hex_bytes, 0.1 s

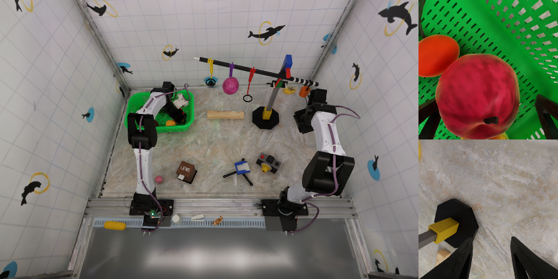R 397 778 521, 11 91 41, 28 36 -89, 37. L -210 904 665, 19 97 15, 75 -4 -66, 91. Camera 945, -3 87 50, 100 4 0

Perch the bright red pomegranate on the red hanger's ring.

800800800800800800A008008008008008008000B5
